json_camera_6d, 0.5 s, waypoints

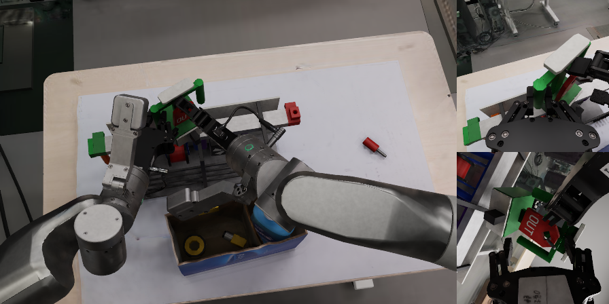R -53 -58 793, -53 -43 73, -55 -49 -68, 69. L -120 -56 805, 17 -68 72, 98 17 -7, 14. Camera 1030, 0 -36 -93
{"right": {"position": [-0.053, -0.058, 0.793], "rotation": [-0.646, 0.763, -0.024, -0.548, -0.486, -0.681], "gripper": 0.069}, "left": {"position": [-0.120, -0.056, 0.805], "rotation": [0.076, -0.715, -0.695, 0.983, 0.170, -0.067], "gripper": 0.014}}

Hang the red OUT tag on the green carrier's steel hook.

{"right": {"position": [-0.035, -0.040, 0.779], "rotation": [-0.646, 0.763, -0.025, -0.549, -0.487, -0.679], "gripper": 0.069}, "left": {"position": [-0.122, -0.057, 0.805], "rotation": [0.076, -0.714, -0.696, 0.984, 0.168, -0.065], "gripper": 0.000}}
